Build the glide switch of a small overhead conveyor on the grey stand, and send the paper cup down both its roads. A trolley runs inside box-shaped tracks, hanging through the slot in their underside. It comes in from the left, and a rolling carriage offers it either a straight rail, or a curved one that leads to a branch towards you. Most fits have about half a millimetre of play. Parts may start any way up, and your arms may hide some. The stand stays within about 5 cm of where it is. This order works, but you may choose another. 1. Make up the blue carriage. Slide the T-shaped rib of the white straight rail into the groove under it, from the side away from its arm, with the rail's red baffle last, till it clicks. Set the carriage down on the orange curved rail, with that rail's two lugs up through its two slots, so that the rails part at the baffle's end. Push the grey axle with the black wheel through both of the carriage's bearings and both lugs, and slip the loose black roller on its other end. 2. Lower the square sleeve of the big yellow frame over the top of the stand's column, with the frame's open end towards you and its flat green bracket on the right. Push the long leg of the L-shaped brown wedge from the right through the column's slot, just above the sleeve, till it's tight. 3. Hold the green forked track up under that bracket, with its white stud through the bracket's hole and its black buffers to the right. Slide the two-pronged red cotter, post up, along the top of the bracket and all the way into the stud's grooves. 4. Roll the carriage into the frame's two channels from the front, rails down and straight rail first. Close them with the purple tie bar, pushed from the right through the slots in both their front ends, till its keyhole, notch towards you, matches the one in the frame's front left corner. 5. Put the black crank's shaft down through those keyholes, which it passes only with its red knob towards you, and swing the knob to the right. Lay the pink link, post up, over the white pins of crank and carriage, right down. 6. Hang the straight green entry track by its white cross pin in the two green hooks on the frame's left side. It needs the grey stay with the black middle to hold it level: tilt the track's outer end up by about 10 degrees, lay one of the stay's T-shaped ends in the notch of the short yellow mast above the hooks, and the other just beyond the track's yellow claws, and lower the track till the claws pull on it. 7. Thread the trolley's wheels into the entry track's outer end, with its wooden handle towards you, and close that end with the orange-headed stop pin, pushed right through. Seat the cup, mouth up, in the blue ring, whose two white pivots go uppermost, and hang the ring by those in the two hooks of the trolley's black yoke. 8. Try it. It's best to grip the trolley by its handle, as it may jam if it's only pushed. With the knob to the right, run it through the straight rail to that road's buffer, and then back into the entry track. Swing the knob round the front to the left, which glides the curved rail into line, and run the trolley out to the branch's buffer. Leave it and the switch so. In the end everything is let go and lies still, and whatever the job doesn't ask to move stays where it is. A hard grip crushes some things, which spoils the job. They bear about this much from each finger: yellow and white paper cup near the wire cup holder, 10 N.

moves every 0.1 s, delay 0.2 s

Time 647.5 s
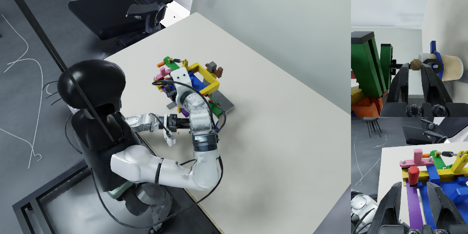C559 R497643368456539581587498548032e520637291 L522680350600499497501600501015e431690349

L502501493
L502501494
L502501494
L502501494
L502501495
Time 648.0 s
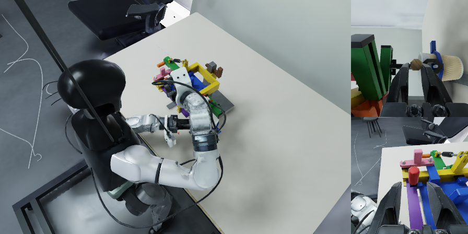C559 R497643368456539581587498549032e520637291 L522680349600498497502600500015e432690349

L501501497
hold
hold
hold
L502501498
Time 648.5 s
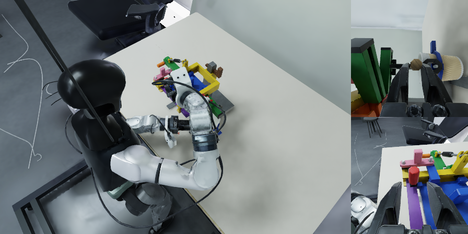C559 R497643368456539581587498549032e520637291 L523680348600498496502600500015e432690349

Re500499500 L502501498e502500503
L503501496
L503501496501500500500
Re500499500 L502501498e502500503
L503502497
L504502496
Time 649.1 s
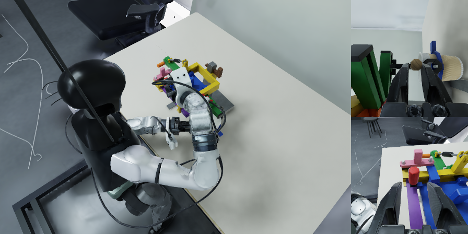C559 R497643368456539581587498549032e520637291 L524680346600498496502600501015e433690350

Re500499501 L504501496e504499502
L500500500
L500500500500500500500
hold
hold
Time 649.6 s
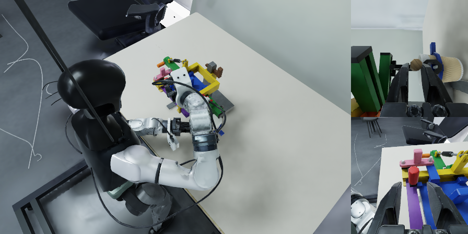C559 R497643368456539581587498548032e520637291 L525680346600498497502600502015e434690351

hold
hold
L497499504
L493499508499499501500
L488499516
L483499522
